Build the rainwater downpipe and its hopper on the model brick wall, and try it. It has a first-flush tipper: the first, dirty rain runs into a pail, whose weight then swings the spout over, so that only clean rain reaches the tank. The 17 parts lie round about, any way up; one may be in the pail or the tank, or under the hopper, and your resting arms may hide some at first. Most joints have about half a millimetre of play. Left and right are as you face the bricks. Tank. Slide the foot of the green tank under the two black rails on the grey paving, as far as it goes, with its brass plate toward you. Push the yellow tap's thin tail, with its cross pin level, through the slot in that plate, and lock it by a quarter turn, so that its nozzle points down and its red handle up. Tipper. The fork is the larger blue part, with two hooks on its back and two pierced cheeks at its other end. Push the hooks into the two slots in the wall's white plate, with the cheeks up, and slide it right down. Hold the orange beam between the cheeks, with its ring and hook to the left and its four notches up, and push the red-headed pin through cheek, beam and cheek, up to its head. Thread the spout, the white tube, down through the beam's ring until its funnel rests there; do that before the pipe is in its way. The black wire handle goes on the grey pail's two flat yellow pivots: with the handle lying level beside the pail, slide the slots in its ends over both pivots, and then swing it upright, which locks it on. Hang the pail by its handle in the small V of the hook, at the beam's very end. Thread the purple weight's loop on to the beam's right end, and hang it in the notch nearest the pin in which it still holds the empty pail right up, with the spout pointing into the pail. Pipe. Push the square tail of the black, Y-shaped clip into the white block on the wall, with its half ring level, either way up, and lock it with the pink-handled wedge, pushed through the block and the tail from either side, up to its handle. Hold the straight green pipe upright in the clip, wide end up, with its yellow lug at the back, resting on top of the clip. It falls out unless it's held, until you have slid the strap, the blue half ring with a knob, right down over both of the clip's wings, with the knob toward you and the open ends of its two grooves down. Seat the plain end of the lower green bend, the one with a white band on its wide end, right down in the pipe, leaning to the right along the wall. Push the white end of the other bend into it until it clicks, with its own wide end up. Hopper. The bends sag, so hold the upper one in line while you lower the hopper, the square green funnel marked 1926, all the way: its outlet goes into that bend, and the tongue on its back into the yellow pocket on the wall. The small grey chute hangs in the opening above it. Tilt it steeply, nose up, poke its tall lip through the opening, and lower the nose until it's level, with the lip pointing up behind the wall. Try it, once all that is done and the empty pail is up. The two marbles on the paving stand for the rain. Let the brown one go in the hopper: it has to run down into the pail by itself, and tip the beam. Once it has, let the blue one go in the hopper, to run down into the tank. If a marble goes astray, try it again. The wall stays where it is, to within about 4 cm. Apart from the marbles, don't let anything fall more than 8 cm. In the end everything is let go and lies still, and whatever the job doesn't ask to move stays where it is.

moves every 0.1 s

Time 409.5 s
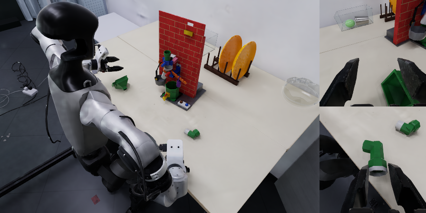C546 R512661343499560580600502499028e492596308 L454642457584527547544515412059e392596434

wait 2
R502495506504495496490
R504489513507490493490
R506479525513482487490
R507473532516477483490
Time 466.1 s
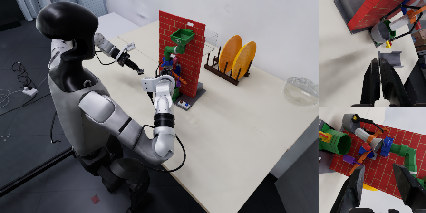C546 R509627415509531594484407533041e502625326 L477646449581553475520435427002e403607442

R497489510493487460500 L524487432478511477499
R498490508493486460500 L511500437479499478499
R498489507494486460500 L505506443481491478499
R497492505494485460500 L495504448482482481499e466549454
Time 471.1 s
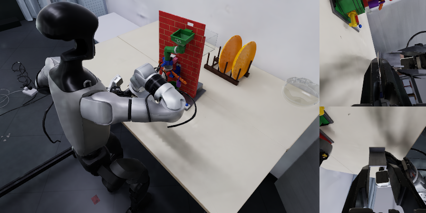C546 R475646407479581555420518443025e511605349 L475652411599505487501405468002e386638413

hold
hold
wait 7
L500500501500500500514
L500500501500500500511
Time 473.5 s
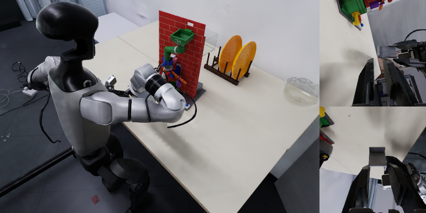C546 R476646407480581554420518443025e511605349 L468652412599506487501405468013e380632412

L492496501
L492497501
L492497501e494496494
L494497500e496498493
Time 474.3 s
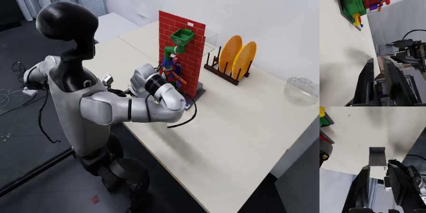C546 R476646407480581555420518443025e511605349 L464652413599505487500405468013e378630411

L499499498
hold
hold
hold
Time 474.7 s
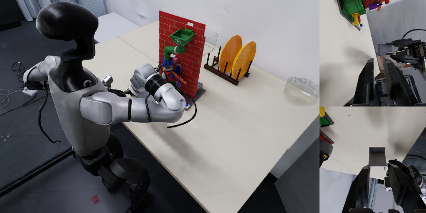C546 R476646407480581555420518443025e511605349 L464651412599504487500405468013e378629410

hold
R497496502503502501490 L499499508506499502500
R493490504506505503490 L497497515513497504500
R495479505511512505490 L495495528523494508540
R498471505514518505490 L494493537531492509540
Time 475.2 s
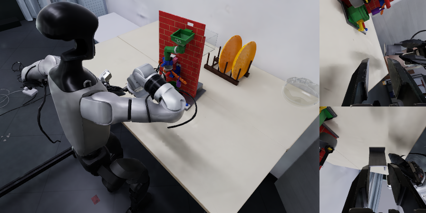C546 R475641409483575564415522453025e511604348 L463651418599513492508412452037e377626412

R516460501515524502490 L493490544537491510533
R530453498514526500490 L493489547539491511514
R539448498514525498490 L493487548540490511505
R537447499514522498490 L493486549540490510500
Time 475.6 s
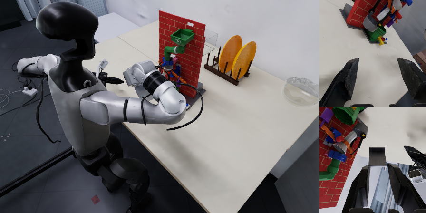C546 R484626409504563578406529481025e510597341 L460649431596527508523439424060e375619415

R536445500515520499490 L492486550541490510500
R535444501516519500490e495488486 L492486550541491511500
R533442503517518502490e496491491 L491487549539491511500
R533440503517517503490 L490489547537490511500
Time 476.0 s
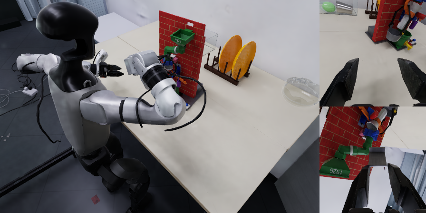C546 R496603410525544586406532511025e508591336 L456644448589530533538488408060e375615417

R535439505518517506490 L492490538530492508500e502503502
R536442508518518508490 L494491530524494506500
R540451517516522513490 L496494520514496504500
R543459524513525518490 L497497512507497502500
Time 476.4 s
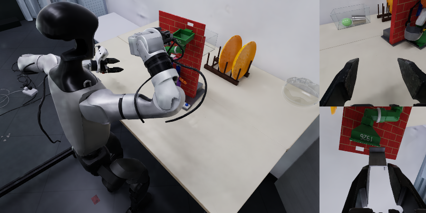C546 R506584413538529588408521533025e507586338 L455643455585527544543511410060e375616417

R543483529505526520490 L498497508503498501500
R542499530499526520490 L499497507503498500500
R533509523495519516490 L499497506
R527508515495513511490 L499498506
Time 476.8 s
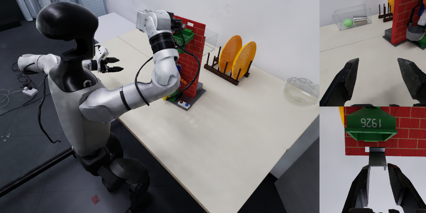C546 R518580426553538576418500557025e505582354 L455642456585527546544514411060e375616417

R521506509495508507490 L499499504
R515505509495505505490 L500498503
R513504507495503504490 L500498501
R512504506495502504490
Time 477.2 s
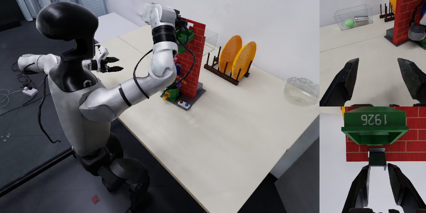C546 R522581429554545571421498561025e503580358 L454642457584527547545514412060e375616417

R509502503497502502490
R506501500
R504501499
R503500499
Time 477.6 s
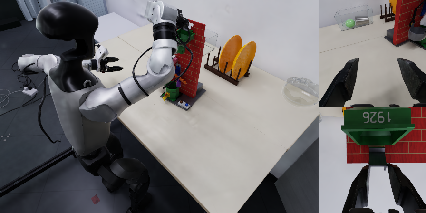C546 R523582430554548570421498562025e502579360 L454642457584526547545514412060e375616417

R503500499
R502500499
R502500499
hold
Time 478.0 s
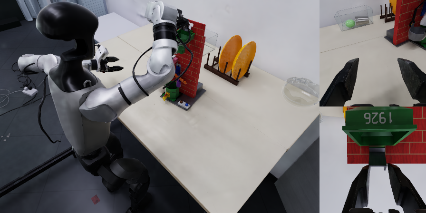C546 R524582430554548569422499562025e502579360 L454642457584526547545515412060e375616417

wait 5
R500499500502500499490
R499499500502499498490
R499500500503499498490
R499500501503499498490
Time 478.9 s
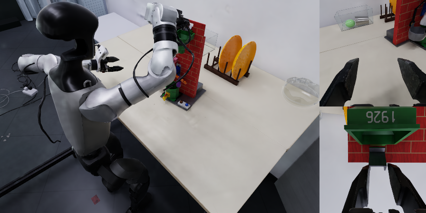C546 R524582429555545570422499562025e503579359 L454642457584526547545514412060e375616417

R499500501503500498490
R499500501503500498490
R499500500503500498490
hold
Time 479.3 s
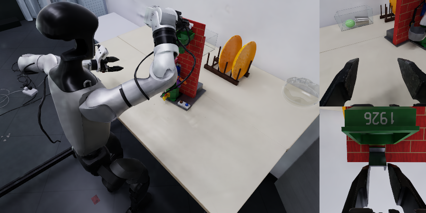C546 R523582430556541572421499562025e504581358 L454642457584526547545515412060e375616417

hold
hold
hold
hold
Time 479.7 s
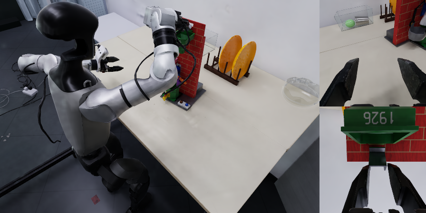C546 R523582430556541572421499562025e504581358 L454642457584526547545515412060e375616417

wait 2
R501500501
R502500503
R503500504
R502501505
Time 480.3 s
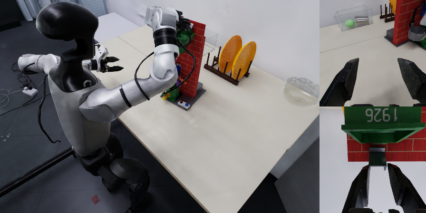C546 R525581430557540572422498562025e504581358 L454642457584526547545515412060e375616417

R501501504
R501500505
R500500500
R500500500
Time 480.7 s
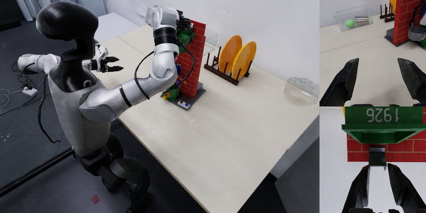C546 R525581430556541572421500562025e504581359 L454642457584526547545515412060e375616417

R499500499
R499500499
hold
hold
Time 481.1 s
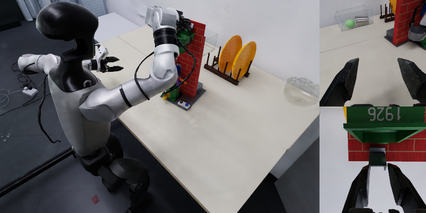C546 R525581430557540572422499562025e504581358 L454642457584526547545515412060e375616417

hold
hold
R496501500
R494502500
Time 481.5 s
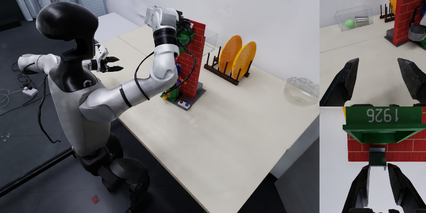C546 R524581430557540572422499562025e504581358 L454642457584526547545515412060e375616417

R495502500
R498501500
hold
hold
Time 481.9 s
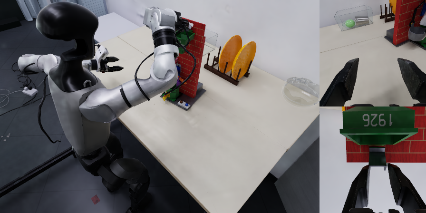C546 R523582430556540572421499562025e504582358 L454642457584526547545515412060e375616417

hold
R501500501
R502499502
R503499503
R502499504499499500490
R501499504
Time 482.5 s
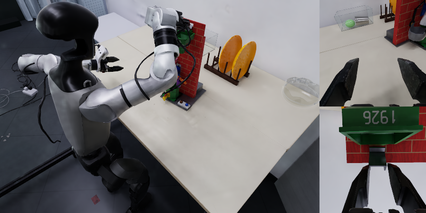C546 R524582431556541572421498562025e504581358 L454642457584526547545515412060e375616417

R502499504
R502499503
R501499503
R500498503
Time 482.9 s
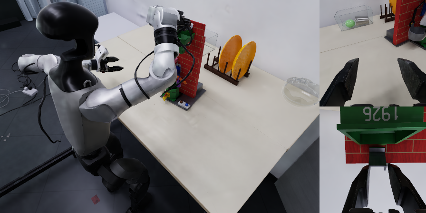C546 R525582431555541572421498561025e504581359 L454642457584526547545515412060e375616417

R501498503
R501497503
R501497503
R502496503
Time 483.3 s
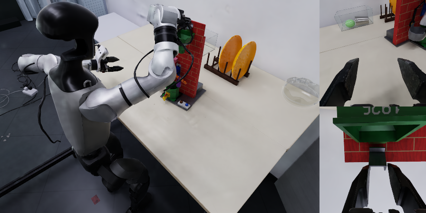C546 R525581432555541572421498561025e503580360 L454642457584526547545515412060e375616417

R502496503
R502496503
R501496503
R501498502
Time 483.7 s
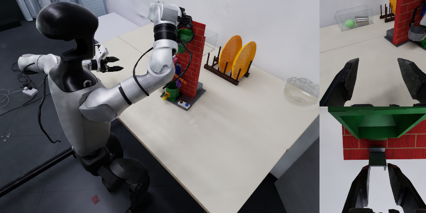C546 R526580433555541572421498561025e502579361 L454642457584526547545515412060e375616417

hold
hold
hold
R499500500502500498490
R499500499505500497490
